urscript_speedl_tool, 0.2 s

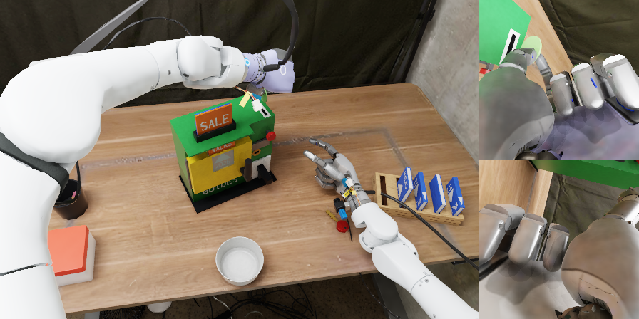R 188 760 651, -93 -7 37, -28 -52 -81, 95, tips -76 -106 229, -77 -221 229, -30 -142 132, -9 -145 129, 10 -152 121. L 62 570 681, -23 71 67, 90 -10 42, 0, tips -48 168 209, -49 176 211, -24 157 120, -4 160 116, 15 165 107. Camera 876, 0 77 64, 100 0 0

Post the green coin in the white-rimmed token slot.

speedl(in_tool([0.000, 0.000, 0.000, 0.00, 0.00, 0.00]), a=5) # right
rq_move(0) # right
set_thumb([0.000, 0.000, 0.000]) # right
set_index([0.000, 0.000, 0.000]) # right
set_middle([0.000, 0.000, 0.000]) # right
set_ring([0.000, 0.000, 0.000]) # right
set_little([0.000, 0.000, 0.000]) # right
speedl(in_tool([-0.018, 0.000, 0.024, 0.00, 0.00, 0.00]), a=5) # left
rq_move(255) # left
set_thumb([0.000, 0.000, 0.000]) # left
set_index([0.000, 0.000, 0.000]) # left
set_middle([0.000, 0.000, 0.000]) # left
set_ring([0.000, 0.000, 0.000]) # left
set_little([0.000, 0.000, 0.000]) # left
